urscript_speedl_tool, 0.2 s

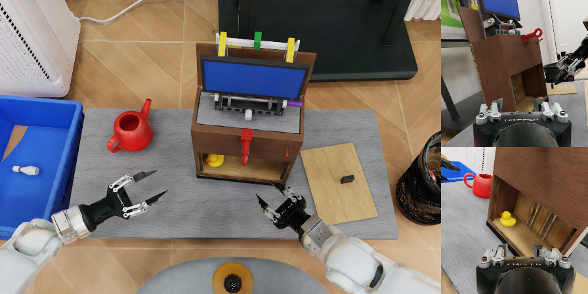R 112 947 329, -48 51 72, 73 -23 65, 45. L -152 912 336, 86 6 50, 48 18 -86, 55. Camera 1233, 0 90 43, 100 0 0

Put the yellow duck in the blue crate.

speedl(in_tool([0.034, -0.006, 0.075, 0.20, 0.13, 0.12]), a=5) # right
rq_move(141) # right
speedl(in_tool([0.030, 0.068, 0.063, -0.15, 0.10, 0.00]), a=5) # left
rq_move(113) # left
